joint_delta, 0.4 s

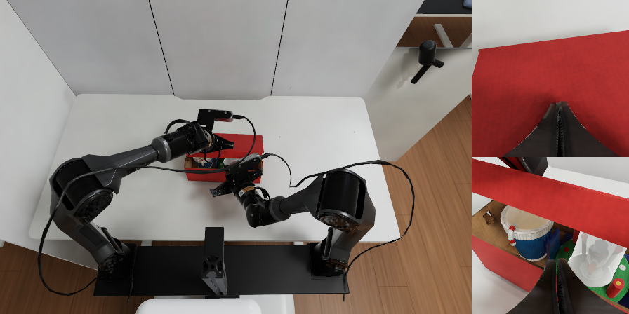R joints 71 101 -30 58 -49 -25, 250 -12 126, 80 40 -45, 44 -90 -2, 0. L joints -48 98 -69 24 43 -55, 317 43 172, 46 -10 -88, -16 -99 3, 0. Camera -143 -25 933, 48 -2 -88, -1 -100 1

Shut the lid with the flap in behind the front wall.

R498464511518524458500 L495516523478499509500
